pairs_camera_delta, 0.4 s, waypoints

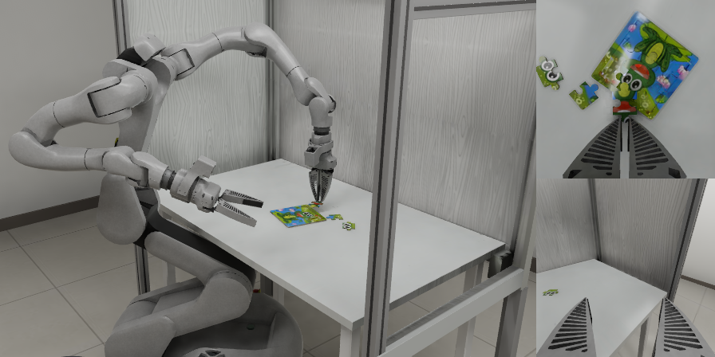R -33 94 1573, 93 36 0, -12 33 -94, 119. L 185 69 2064, 1 94 34, -87 -16 47, 11. Camera 814, 0 -94 -34

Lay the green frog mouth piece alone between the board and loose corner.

L: position x=+22 y=+6 z=+30 rotation rx=+0.2 ry=-18.3 rz=-6.2 grip=-4
